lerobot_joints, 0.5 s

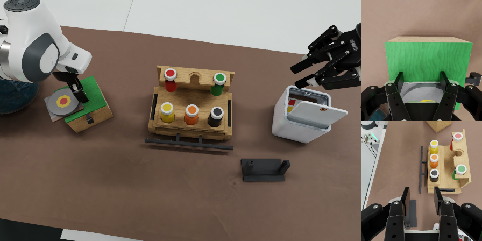R joints -7 -5 10 -102 41 91 -90, 500 -190 383, -13 64 -76, 99 7 -11, 39. L joints -1 6 -4 -122 1 127 51, 554 403 99, -2 1 -100, -80 -60 1, 66. Camera 181 24 777, 42 4 -91, 13 -99 1
{"right_j1.pos": -7.0, "right_j2.pos": -5.5, "right_j3.pos": 10.4, "right_j4.pos": -101.9, "right_j5.pos": 41.2, "right_j6.pos": 91.2, "right_j7.pos": -90.3, "right_grip.pos": 45, "left_j1.pos": -1.0, "left_j2.pos": 5.9, "left_j3.pos": -3.6, "left_j4.pos": -121.8, "left_j5.pos": 0.7, "left_j6.pos": 127.3, "left_j7.pos": 51.4, "left_grip.pos": 76}

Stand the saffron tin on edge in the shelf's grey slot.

{"right_j1.pos": -0.9, "right_j2.pos": -22.6, "right_j3.pos": 13.5, "right_j4.pos": -128.7, "right_j5.pos": 59.6, "right_j6.pos": 105.5, "right_j7.pos": -99.3, "right_grip.pos": 46, "left_j1.pos": 0.1, "left_j2.pos": 1.4, "left_j3.pos": -2.9, "left_j4.pos": -126.0, "left_j5.pos": -0.6, "left_j6.pos": 127.7, "left_j7.pos": 54.8, "left_grip.pos": 75}
